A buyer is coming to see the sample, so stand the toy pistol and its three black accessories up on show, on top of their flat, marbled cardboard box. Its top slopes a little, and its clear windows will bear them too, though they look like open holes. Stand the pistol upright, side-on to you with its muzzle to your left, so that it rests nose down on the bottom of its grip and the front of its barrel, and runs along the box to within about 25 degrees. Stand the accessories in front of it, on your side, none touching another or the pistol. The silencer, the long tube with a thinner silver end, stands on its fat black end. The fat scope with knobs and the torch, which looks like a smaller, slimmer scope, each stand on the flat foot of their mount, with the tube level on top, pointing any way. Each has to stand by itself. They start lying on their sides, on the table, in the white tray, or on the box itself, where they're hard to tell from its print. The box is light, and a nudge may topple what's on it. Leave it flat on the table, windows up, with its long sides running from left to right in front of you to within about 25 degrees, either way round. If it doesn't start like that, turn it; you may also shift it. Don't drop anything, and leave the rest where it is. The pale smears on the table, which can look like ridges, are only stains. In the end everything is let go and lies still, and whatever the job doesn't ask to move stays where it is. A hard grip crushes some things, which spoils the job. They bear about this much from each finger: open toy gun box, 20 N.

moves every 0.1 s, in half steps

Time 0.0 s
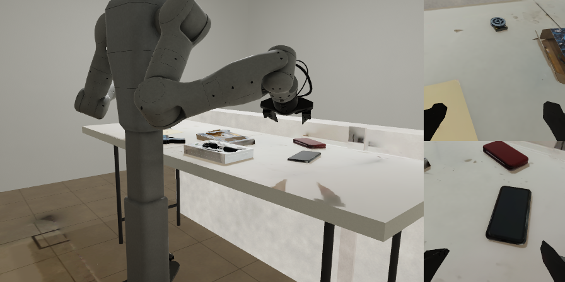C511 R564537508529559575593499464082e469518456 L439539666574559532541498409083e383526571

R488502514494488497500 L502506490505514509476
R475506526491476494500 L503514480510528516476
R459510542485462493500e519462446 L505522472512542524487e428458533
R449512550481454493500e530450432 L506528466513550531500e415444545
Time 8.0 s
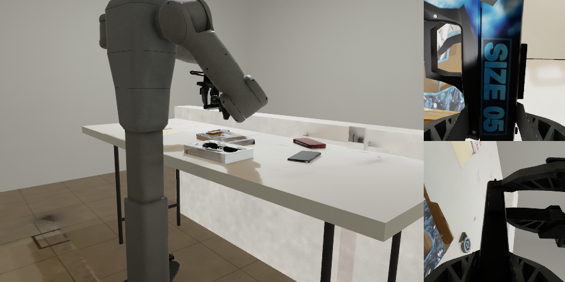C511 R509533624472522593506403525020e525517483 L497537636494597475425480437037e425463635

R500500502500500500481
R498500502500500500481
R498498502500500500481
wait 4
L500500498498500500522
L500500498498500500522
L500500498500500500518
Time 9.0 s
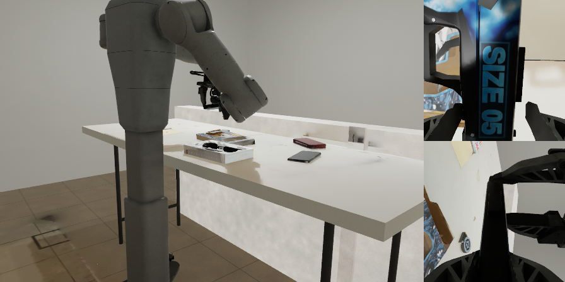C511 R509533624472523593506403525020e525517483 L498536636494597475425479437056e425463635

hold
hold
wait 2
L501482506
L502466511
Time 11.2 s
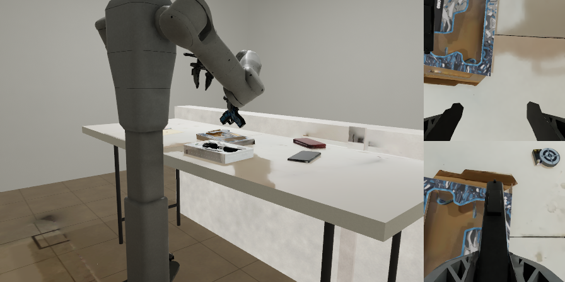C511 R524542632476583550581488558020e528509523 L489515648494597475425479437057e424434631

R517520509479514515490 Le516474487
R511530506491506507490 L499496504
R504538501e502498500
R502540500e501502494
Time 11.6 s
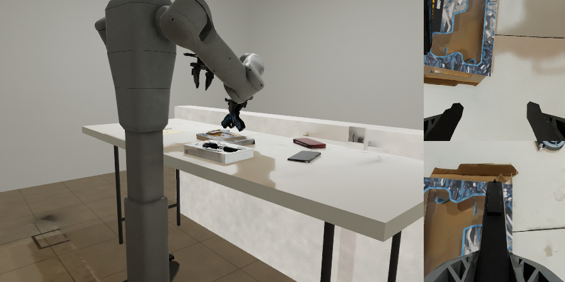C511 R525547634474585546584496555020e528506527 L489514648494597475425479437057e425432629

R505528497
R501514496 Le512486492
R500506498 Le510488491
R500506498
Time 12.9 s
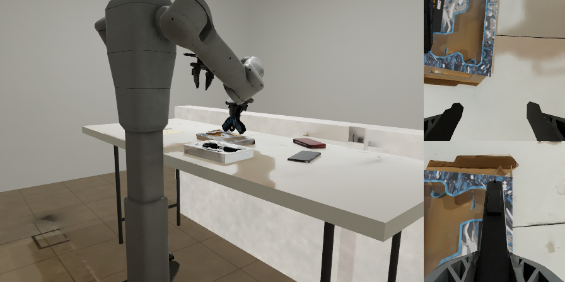C511 R526550633474586545584496554020e528507527 L489514648494597475425479437057e426430628

R500508500
R498504502
R498504502
R498504502
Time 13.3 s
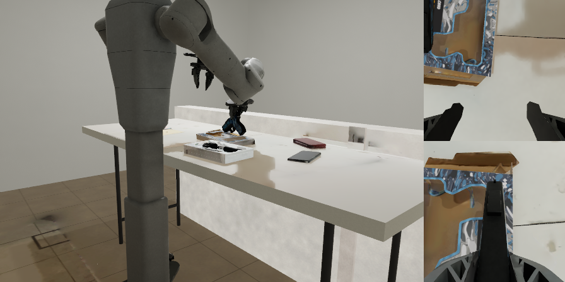C511 R526551633474586545584496554020e528507526 L489514648494597475425479437057e426430628

R500500500
hold
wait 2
R500500500500500500522
R500500500500500500522
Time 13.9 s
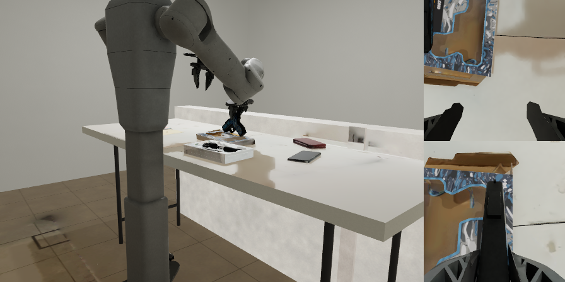C511 R526551633474585545584496554031e528507526 L489514648494597475425479437057e426430628

R500500500500500500518
hold
hold
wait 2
R506484491
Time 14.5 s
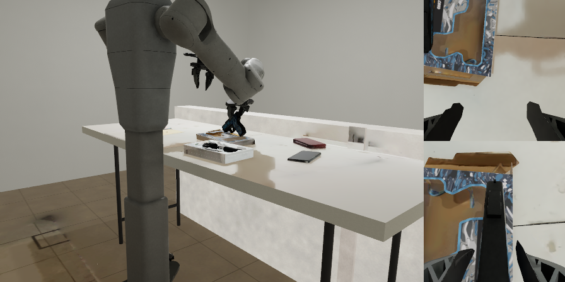C511 R526551633474586545584497555041e529507526 L489514648494597475425479437057e426430628

R509466483
R516442476
R517426472
R505412460502484498500
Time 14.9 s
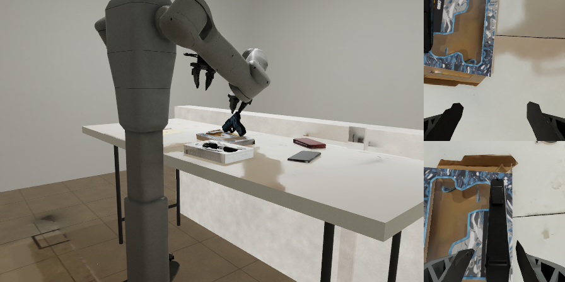C511 R528540626472586544583498556041e534504522 L489514648494597475425479437057e426430628

R488404447502470498500e560440469
R481438434501452496500e555442464
R479476421499438494500
R470496410498436498500
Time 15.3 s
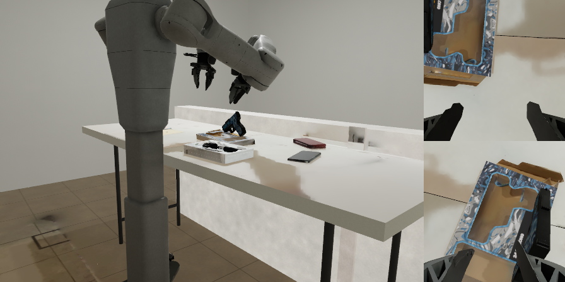C511 R523530614460586533560497580041e542495516 L489514648494597475425479437057e426430628

R470498402498436498500
R471502396498436498500
R469500395498436498500
R469502391497436495500e530416464
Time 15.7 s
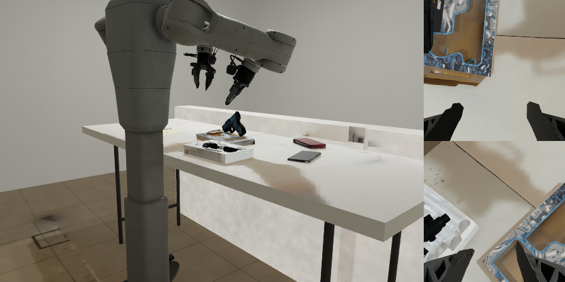C511 R515529590448585508511498599041e551480506 L489514648494597475425479437057e426430628

R468502389497436495500
R468502387499436496500
R466500387498436498500
R468504389496434497500e506424489
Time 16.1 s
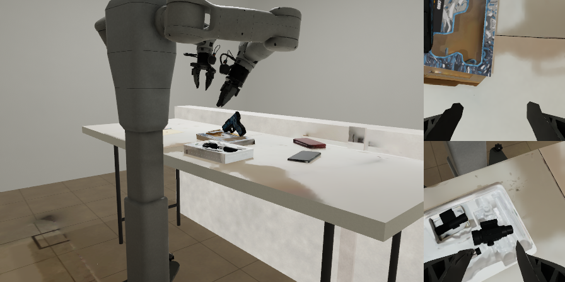C511 R508530566452586483463498593041e554467501 L489514648494597475425479437057e426430628

R469508393496434497500e502430498
R474540415498448498500
R479572432498458500500
R481600454496470501500
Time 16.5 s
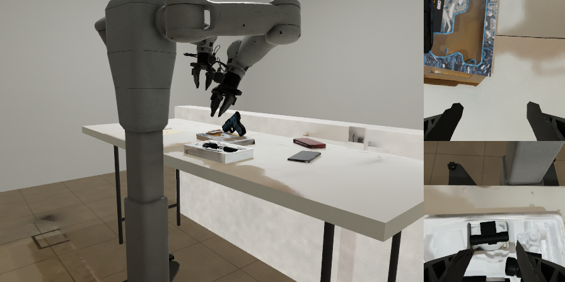C511 R504537552462586467434499575041e554461501 L489514648494597475425479437057e426430628

R486616475498480502500e494536536
R490598484498486502500e494524534
R496574485496490501500
R497538493
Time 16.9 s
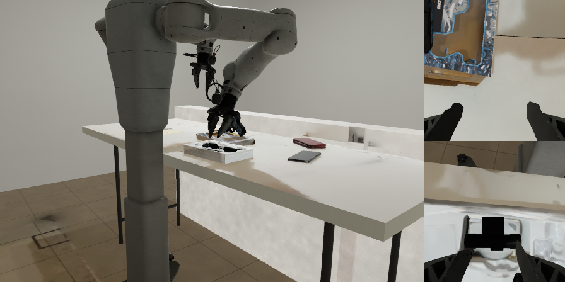C511 R502558548466586462425500567041e553468507 L489514648494597475425479437057e426430628

R497512495
hold
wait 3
R489520490500500500494
R481538481500498500494
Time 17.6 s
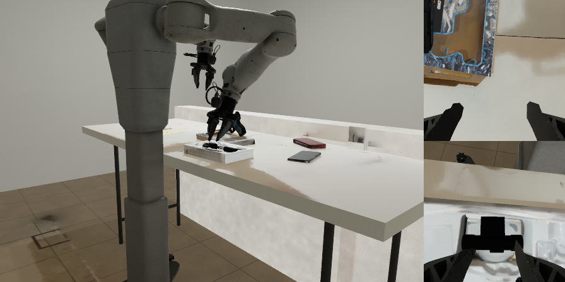C511 R502560548466586462426500567039e553469508 L489514648494597475425479437057e426430628

R478542474
R481536479e498504510
R485526483e498494512
R494518489
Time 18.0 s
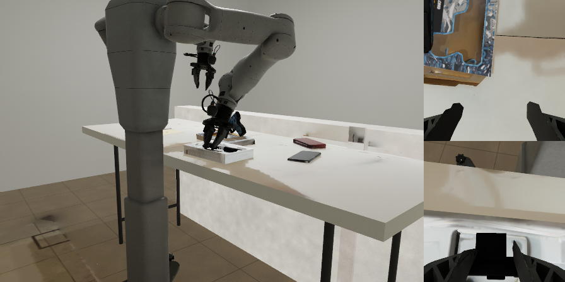C511 R498568544465586462425499566036e552471509 L489514648494597475425479437057e426430628

R495516491
R492520488
R494518489
R500500500
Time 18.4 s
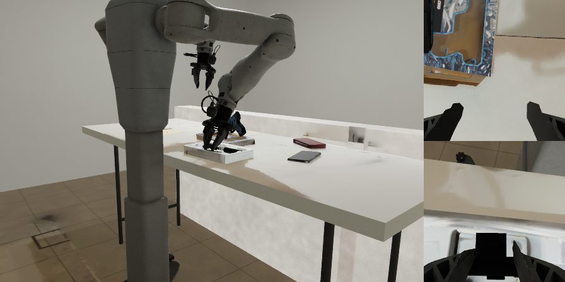C511 R498568544466586462425499566036e552471509 L489514648494597475425479437057e426430628

R500500500500500500500
R502494498
R504494499
R504496499
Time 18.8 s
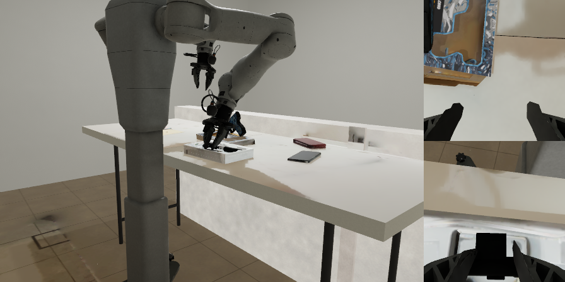C511 R498567544466586462425499566036e553471509 L489514648494597475425479437057e426430628

hold
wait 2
R503498496
R501502494
R499504494
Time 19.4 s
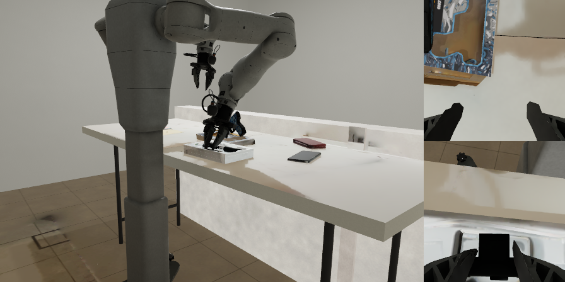C511 R498567543466586462425499566036e553470509 L489514648494597475425479437057e426430628

R497506495
R497506495
R497506495
R497504495
R497504495
R498504498
R498504498
R498504498
R498504498
R498502498
R498502498
R498502498
R498502498
R498502498
R498504498
R498504498
R498502498
R498502498
R498504498
R496504499
R494502501
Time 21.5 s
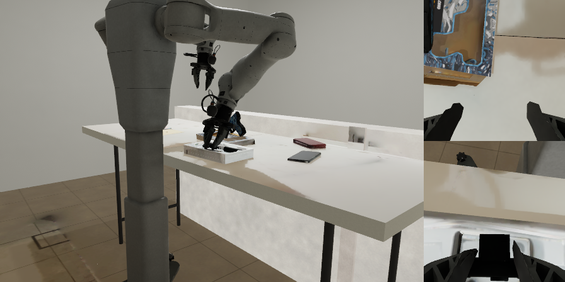C511 R498567543466586462424499565036e553471508 L489514648494597475425479437057e426430628

R496502501
R498504500
R498496500
R498490500
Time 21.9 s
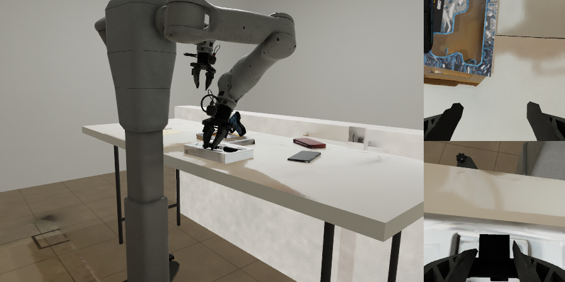C511 R497567543466586462425499566036e553470509 L489514648494597475425479437057e426430628

R501490504502500498531
R505496507505500495531e501480504
R507498509507500495519e501480504
R505498505505500495500
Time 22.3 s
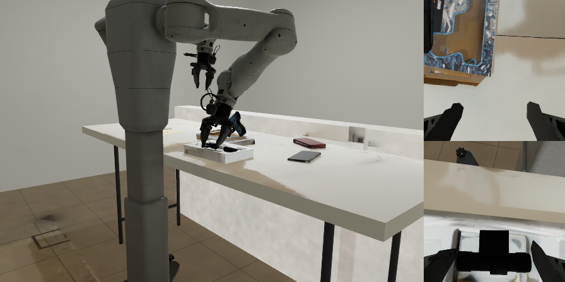C511 R498566544468588464425500566066e553468509 L489514648494597475425479437057e426430628

R505500505505500495500
R505500505505500495500
R505500507505500497500
R503500507507500497500
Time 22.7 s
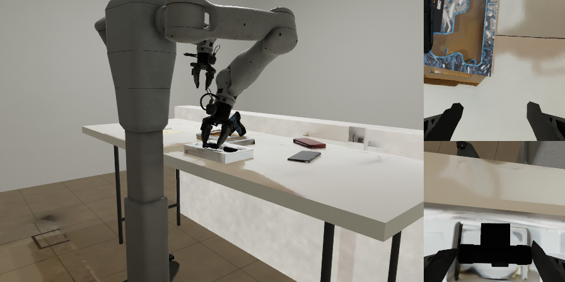C511 R500566545472590467425500566067e553467508 L489514648494597475425479437057e426430628

R501498504
R501498504503500496500
R505498509505500495500
R505498509505500495500
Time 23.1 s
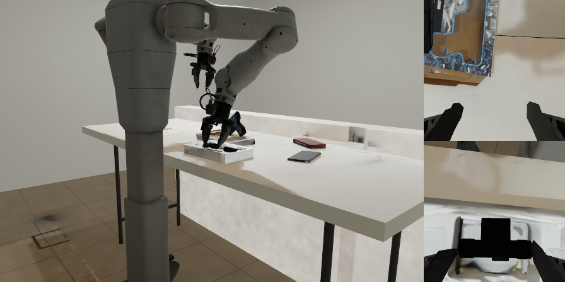C511 R500566546474592470425501566067e553466508 L489514648494597475425479437057e426430628

R503498509505500497500
R501498506
R501498504
R501500504
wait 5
R498502500502502500500
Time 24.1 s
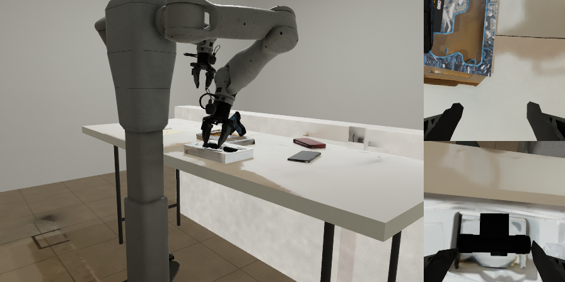C511 R501566547475593472425500566067e553466507 L489514648494597475425479437057e426430628

R496508499
R495510495
R495510495
R497508495
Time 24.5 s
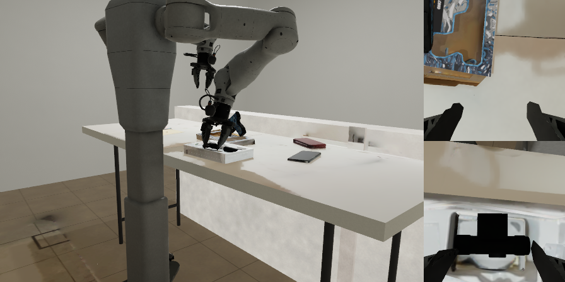C511 R500567547475593472425499566067e553467507 L489514648494597475425479437057e426430628

R497506495
R498506498
R498506498
R498504498
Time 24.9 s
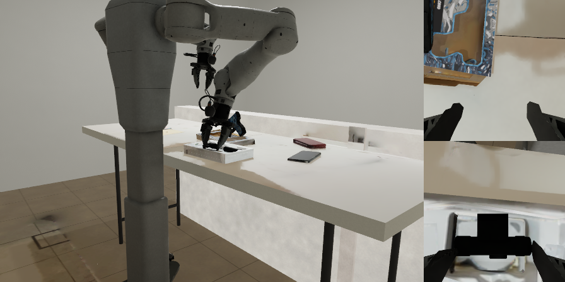C511 R500568547475593472425499566067e553467507 L489514648494597475425479437057e426430628

R499504496
R499506496
R499506496
hold
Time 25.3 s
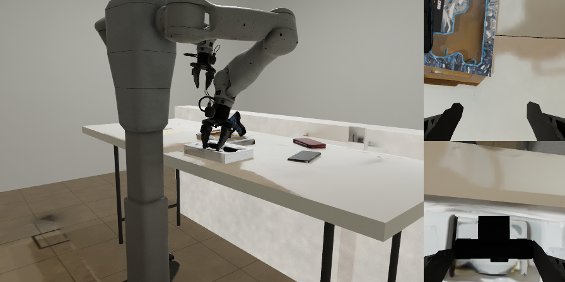C511 R500569546475593472425500566067e553468507 L489514648494597475425479437057e426430628

R498504498
R498504500
R498504498
R500500500
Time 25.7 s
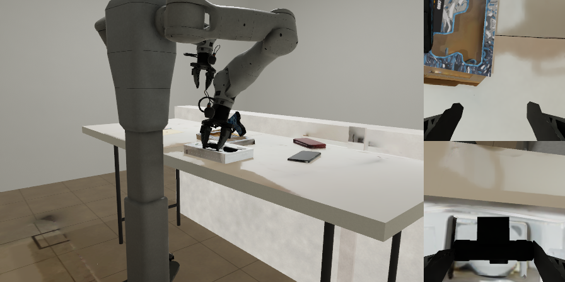C511 R499569546475593472425500566067e553468507 L489514648494597475425479437057e426430628

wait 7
R500502500
R498506500
R498506498500500500460
R498504498500500500460
R498502498500500500460
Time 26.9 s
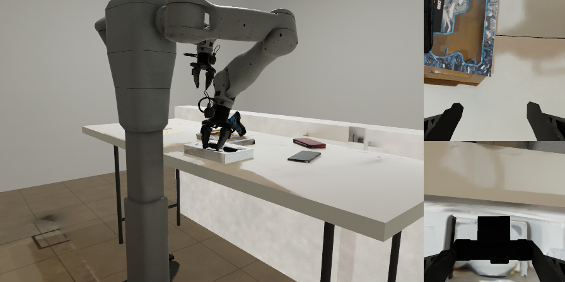C511 R499570546475593472425500566063e553468508 L489514648494597475425479437057e426430628

R498502498500500500460
R498502498500500500460
hold
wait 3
R498482498
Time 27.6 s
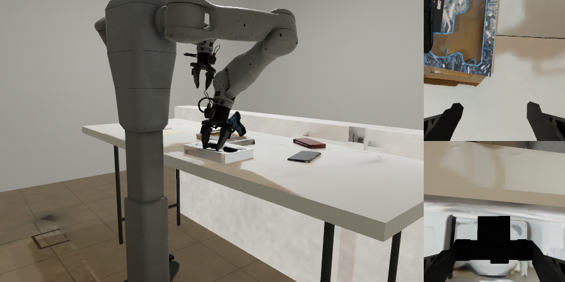C511 R499569546475593472425500566063e553467507 L489514648494597475425479437057e426430628

R498462498
R500442510
R503434521
R504438560525494486490
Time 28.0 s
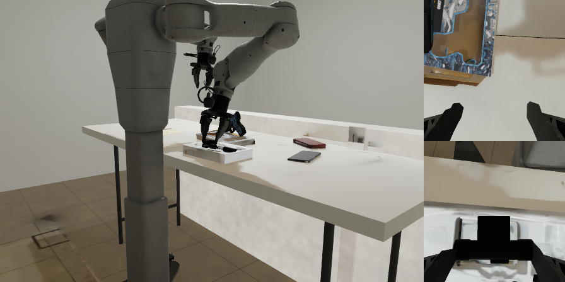C511 R499559548477594474425500566063e554463507 L489514648494597475425479437057e426430628

R503446592545492473490
R494454609552488470490
R495464617552488468490
R494478623552488468490
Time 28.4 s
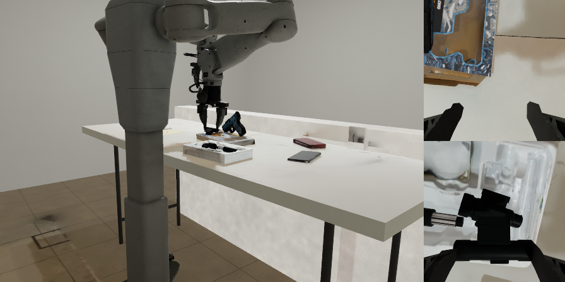C511 R500552572501599510420495560063e552458513 L489514648494597475425479437057e426430628

R495488627550488468490e483516566
R491496614550490468490e479526567
R488498606552490468490
R491502600548488467490
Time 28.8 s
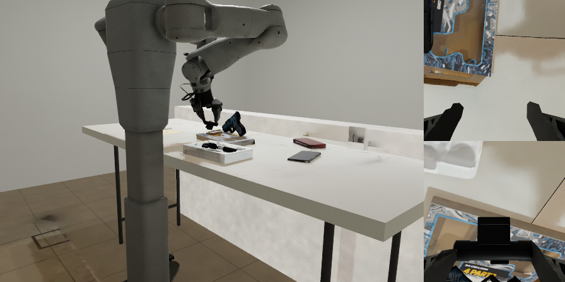C511 R500549598522584549414493551063e547462528 L489514648494597475425479437057e426430628

R494504607548490465490
R498508609548492465490
R498514607548492467490
R502520600546492469490
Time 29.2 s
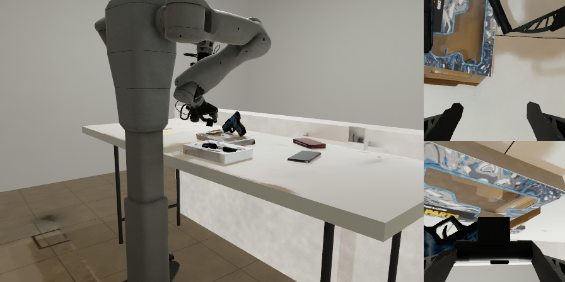C511 R499550621534552578410496543063e536469544 L489514648494597475425479437057e426430628

R503526594542494468490
R504532561526498480490
R503534533512500490490
R504536515505500497490
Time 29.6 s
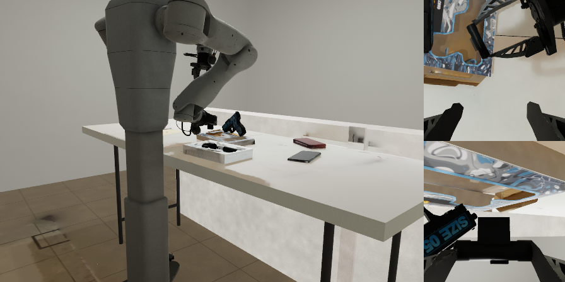C511 R499555632538534586408500540063e526478551 L489514648494597475425479437057e426430628

R501540506e491540490
R502524500e497528491
R502508500
R501496504
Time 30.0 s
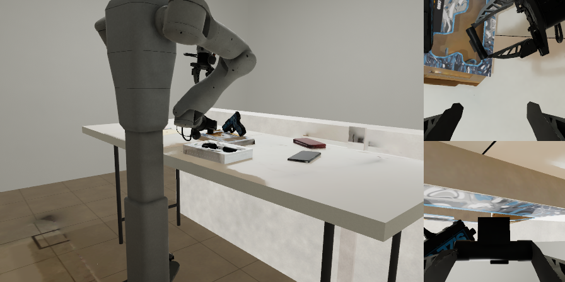C511 R499560633538534586408500540063e525483550 L489514648494597475425479437057e426430628

R501496504
R502496502
R502496502
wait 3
R500502500
R500506500
R500508500
R498508500
